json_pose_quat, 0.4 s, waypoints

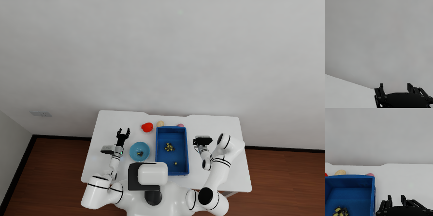R 432 -248 188, 73 8 -68, 10 -99 -1, 26. L 473 277 153, 100 -7 -6, -4 -93 36, 62. Camera -112 -36 1417, 53 4 -84, 8 -100 1
{"right": {"position": [0.432, -0.248, 0.188], "rotation": [0.024, -0.915, -0.045, -0.400], "gripper": 0.026}, "left": {"position": [0.473, 0.277, 0.153], "rotation": [0.149, 0.720, 0.111, 0.669], "gripper": 0.062}}

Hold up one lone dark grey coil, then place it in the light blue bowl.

{"right": {"position": [0.374, -0.200, 0.196], "rotation": [0.003, -0.977, -0.117, -0.178]}}
